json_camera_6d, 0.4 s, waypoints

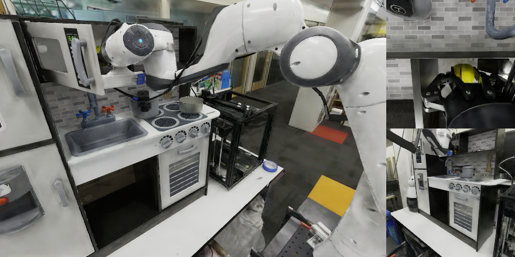R -342 -257 709, -64 -14 76, -76 26 -59, 55. Camera 356, 3 -89 -46
{"arm": {"position": [-0.342, -0.257, 0.709], "rotation": [0.109, 0.956, 0.273, -0.764, 0.256, -0.592], "gripper": 0.055}}

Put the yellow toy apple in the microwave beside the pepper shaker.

{"arm": {"position": [-0.353, -0.249, 0.713], "rotation": [0.134, 0.952, 0.275, -0.761, 0.277, -0.587], "gripper": 0.074}}
